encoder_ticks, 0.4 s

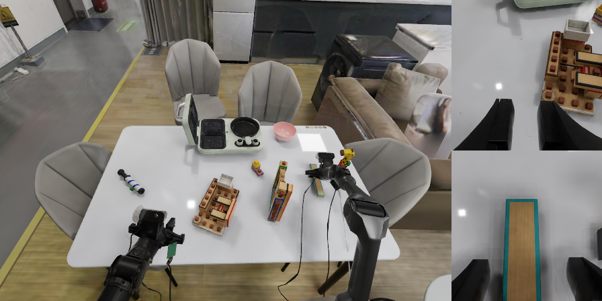R joints -15 133 -100 12 24 -17, 571 -409 28, 60 -7 -80, -10 -99 1, 59. L joints -17 41 -33 3 30 -3, 241 238 227, 81 -16 -57, -21 -98 -2, 17. Camera -74 79 875, 69 -4 -73, -3 -100 2
1875,3562,911,2188,2321,1851,59,1854,2517,1676,2084,2388,2010,17

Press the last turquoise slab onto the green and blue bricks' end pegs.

1880,3565,912,2185,2327,1859,17,1854,2517,1676,2084,2388,2010,17
